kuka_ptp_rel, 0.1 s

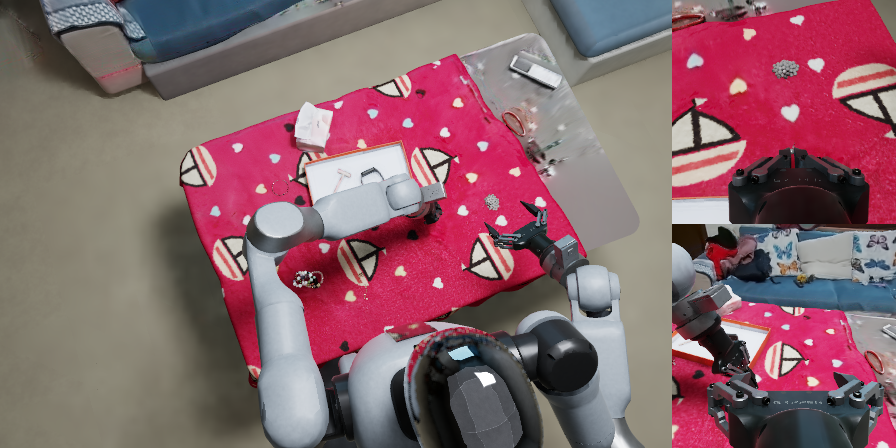R joints -121 72 71 135 19 -32 -36, 306 -344 238, 79 20 -58, 27 -96 3, 102. L joints -3 -89 84 -71 -64 30 15, 381 -249 48, -3 -51 -86, -100 6 0, 6. Camera 100 126 1479, 22 -5 -97, -25 -97 0

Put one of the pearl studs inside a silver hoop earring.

L: PTP_REL {A1 -0.86, A2 2.21, A3 0.16, A4 -1.38, A5 0.18, A6 -0.29, A7 0.64}
L: GRIP(0.0)
